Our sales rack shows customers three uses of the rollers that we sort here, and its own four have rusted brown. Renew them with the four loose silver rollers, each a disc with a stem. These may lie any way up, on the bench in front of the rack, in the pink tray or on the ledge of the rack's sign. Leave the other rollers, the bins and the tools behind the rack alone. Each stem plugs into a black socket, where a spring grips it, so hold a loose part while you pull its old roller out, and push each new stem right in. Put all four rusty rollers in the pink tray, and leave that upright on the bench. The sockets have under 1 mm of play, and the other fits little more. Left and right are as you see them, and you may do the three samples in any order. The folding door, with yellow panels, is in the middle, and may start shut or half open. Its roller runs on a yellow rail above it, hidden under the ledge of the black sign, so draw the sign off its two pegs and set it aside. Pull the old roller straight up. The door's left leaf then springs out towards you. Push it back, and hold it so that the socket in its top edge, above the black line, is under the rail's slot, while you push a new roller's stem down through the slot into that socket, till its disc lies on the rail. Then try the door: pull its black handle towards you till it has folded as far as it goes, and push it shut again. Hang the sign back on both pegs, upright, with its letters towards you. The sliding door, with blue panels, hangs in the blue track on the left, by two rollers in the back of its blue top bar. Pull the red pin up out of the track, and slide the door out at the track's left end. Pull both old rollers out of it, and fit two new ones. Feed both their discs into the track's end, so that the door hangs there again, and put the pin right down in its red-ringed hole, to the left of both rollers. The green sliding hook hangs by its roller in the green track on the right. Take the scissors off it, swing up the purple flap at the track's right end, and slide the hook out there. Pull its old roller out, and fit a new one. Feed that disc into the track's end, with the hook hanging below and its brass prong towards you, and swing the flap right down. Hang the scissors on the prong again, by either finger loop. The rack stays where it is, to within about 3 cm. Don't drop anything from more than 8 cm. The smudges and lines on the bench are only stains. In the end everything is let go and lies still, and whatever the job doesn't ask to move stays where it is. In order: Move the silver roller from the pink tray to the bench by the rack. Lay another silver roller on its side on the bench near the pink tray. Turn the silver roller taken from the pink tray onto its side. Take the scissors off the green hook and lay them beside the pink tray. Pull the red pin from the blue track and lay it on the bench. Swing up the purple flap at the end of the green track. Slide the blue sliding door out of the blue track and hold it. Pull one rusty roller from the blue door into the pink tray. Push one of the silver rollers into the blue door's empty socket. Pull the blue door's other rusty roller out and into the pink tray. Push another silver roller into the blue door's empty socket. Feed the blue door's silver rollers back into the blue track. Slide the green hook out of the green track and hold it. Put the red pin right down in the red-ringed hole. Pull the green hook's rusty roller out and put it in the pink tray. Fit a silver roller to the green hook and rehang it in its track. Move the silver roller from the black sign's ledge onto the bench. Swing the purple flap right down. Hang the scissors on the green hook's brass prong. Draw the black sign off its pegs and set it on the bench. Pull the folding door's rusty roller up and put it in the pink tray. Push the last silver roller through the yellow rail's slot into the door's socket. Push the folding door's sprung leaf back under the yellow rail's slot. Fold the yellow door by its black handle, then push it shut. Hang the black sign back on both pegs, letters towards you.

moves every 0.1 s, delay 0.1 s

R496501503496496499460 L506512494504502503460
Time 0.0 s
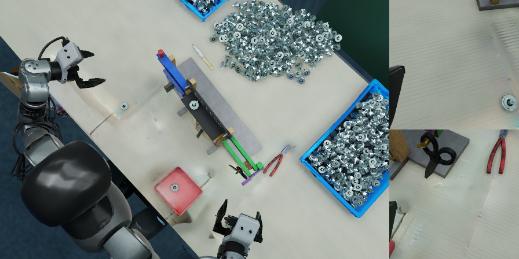C581 R533711232527561575592506462082e492703183 L435715329574561529542492410082e391712286

R493502507493491498460 L513524488508504505460
R490503509491488498470 L516528485511505507471
R488503510491487498489 L518527485513506508490
R487503511491487497500 L519527484514507508500
R487502511492487497500e507484496 L520525484513507506500
